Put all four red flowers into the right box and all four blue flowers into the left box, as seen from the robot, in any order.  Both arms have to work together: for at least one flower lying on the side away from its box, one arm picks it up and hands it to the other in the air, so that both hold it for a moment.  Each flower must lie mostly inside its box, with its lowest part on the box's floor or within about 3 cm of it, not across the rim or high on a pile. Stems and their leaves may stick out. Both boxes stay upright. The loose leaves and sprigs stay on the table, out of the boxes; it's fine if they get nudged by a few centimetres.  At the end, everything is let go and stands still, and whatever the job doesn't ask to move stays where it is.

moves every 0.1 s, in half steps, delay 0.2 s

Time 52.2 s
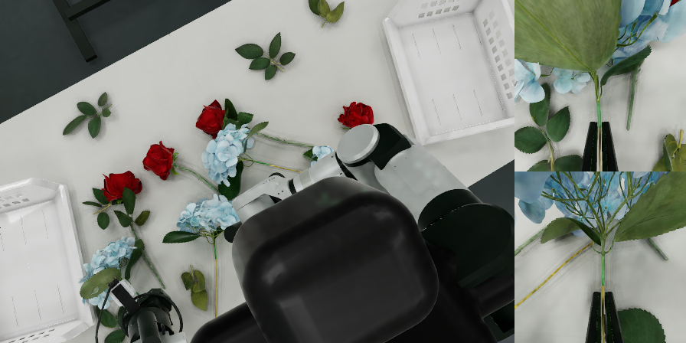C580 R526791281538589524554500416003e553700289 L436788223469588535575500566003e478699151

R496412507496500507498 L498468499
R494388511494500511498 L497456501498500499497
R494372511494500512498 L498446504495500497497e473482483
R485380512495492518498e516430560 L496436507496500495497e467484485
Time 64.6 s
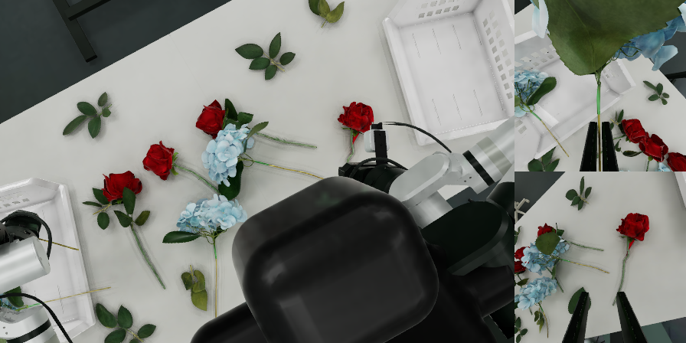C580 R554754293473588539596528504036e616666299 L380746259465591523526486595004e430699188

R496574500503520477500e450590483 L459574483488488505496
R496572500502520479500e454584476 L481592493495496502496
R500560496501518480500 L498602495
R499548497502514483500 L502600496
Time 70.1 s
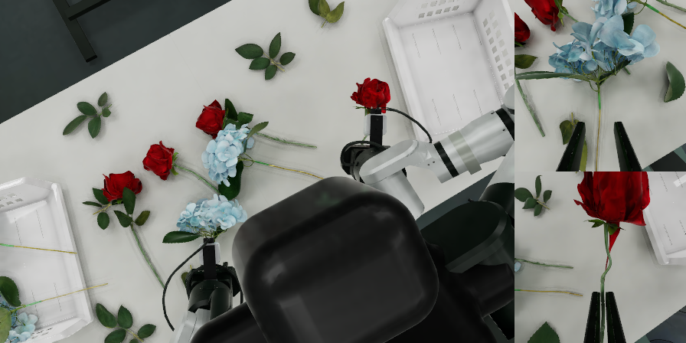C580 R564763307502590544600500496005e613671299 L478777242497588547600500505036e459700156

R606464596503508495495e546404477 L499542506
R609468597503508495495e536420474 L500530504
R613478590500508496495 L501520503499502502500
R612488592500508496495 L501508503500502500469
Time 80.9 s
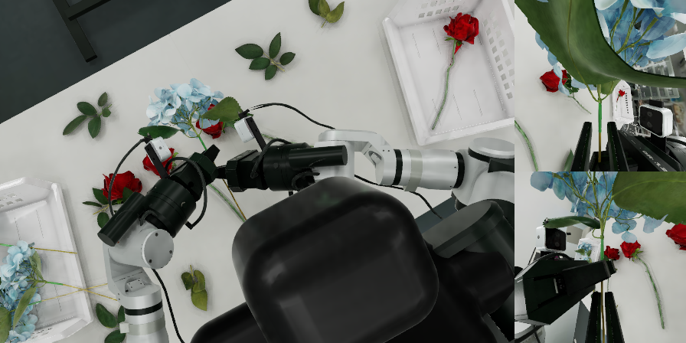C580 R481736289410544502541582540003e601702281 L480735300546546576555418516011e459714190

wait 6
R498500499500500500533
R498500499500500500533
R500500500500500500523
R500500500500500500505
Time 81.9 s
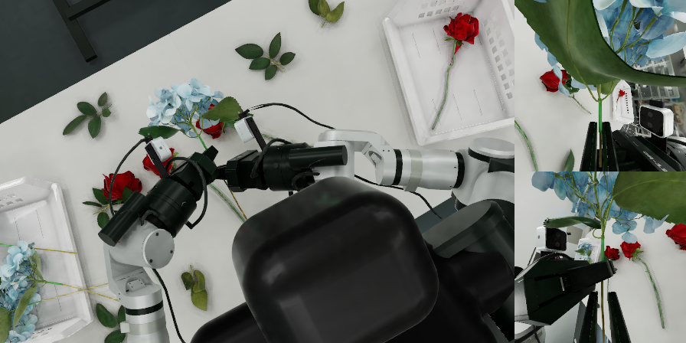C580 R481736289410544502541582540021e601702281 L480735300546546576555418517004e459714190

hold
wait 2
R521492502 L476502485
R543484504501498498500 L453502473
R559496517509494491500 L422506459494498508496
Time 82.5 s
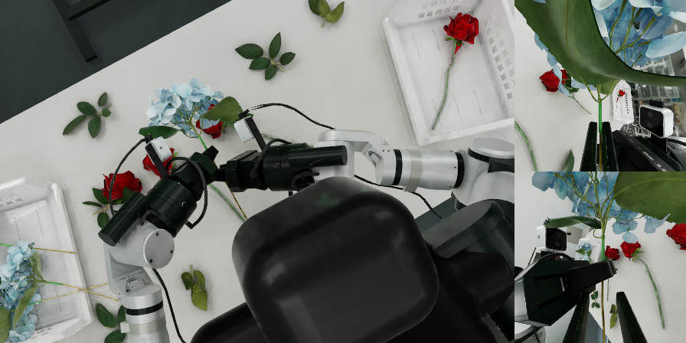C580 R482736289410544502541582540035e602701282 L480735300547546576554418516004e458714189

R564508529515490485500 L405508448489496512496
R562532546521484477500 L389512440483494520496
R555548560527480474500 L380516436477492526496
R550558573534478470500e490442558 L372516434475490530496
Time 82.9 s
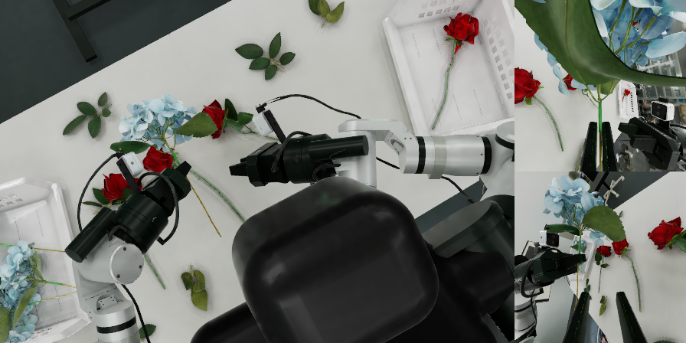C580 R493737293414551500544575548035e609692287 L464736291543553573559422522004e450710183

R547560574534476470500e480454548 L370518433473490531496
R544562572532476469500 L370518433472490533496
R544562572532476469500 L370518433472490533496
R533564562532476469505 L370520430470490532496
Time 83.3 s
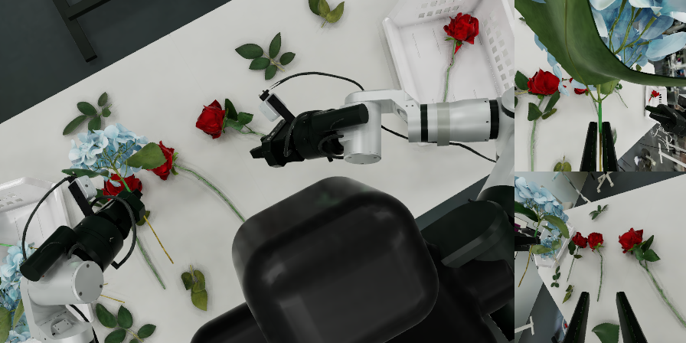C580 R504750306427568499547551572035e607681298 L438740277525573563572442539004e439702176

R527568552532478469505 L370518430470490532496
R508570529530476473500 L370518428473490531496
R499572515528478472500 L372518429473492531496e478474495
R491560504523482478500e457548487 L385528436474492529496e485484503
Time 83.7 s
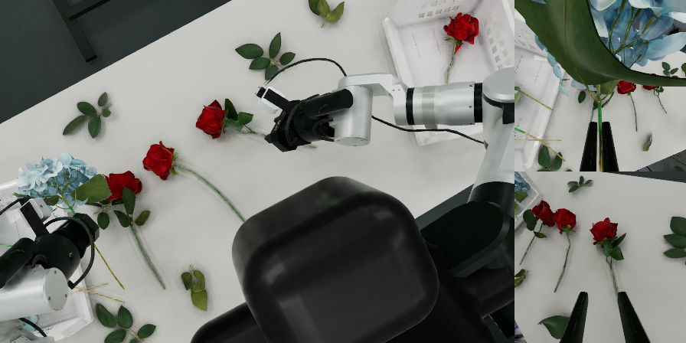C580 R512765319444583506542521588039e600680303 L411744263502588547579469553004e430694173

R487550500518484482500e464544483 L397534447478492525496
R493530496509492491500 L430560461485494517496
R495508493 L453578473489496512496
L482596486493498505496
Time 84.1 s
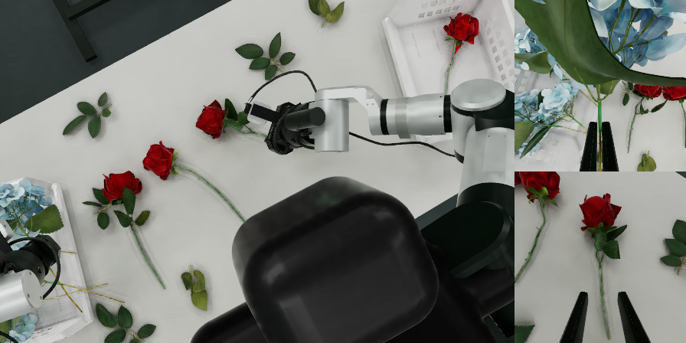C580 R511776321457589514531500595039e592687301 L389751250482593531579495561004e427691174

L495604497
L503594499
L502576496
L498550499
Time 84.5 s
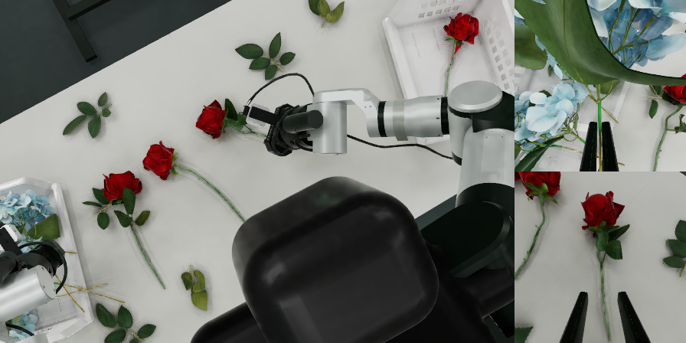C580 R511777320457589514531500595039e592688301 L384770248478594527579500562004e430696178

L500534500
L497516501
L501506498
hold
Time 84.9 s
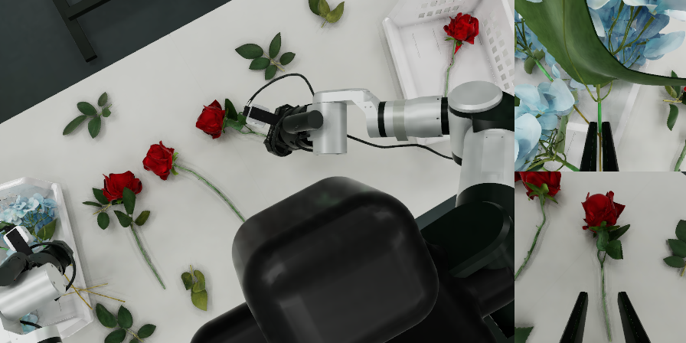C580 R511777320457589514531500595039e592688301 L384780248478594527578500562004e432699182

hold
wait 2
R492516503 L500500500500500500524
R486532506 L500500500500500500524
R478546507498496499493 L500500500500500500517
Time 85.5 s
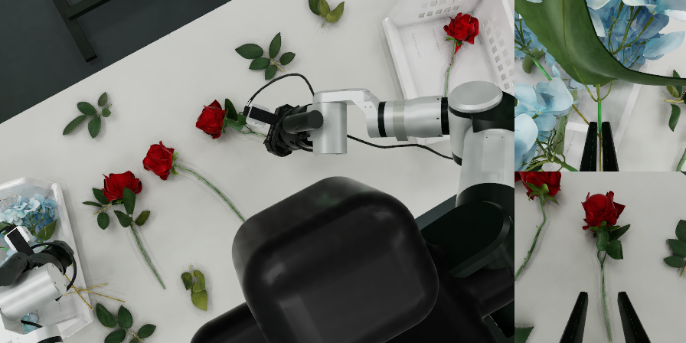C580 R510777320457589514531500595039e591689301 L384780248478594527579500562007e432699182

R473550509498494499493
R476546508500498500494 L505482496
R479540505 L509464491
R488530501 L514440491502502501500
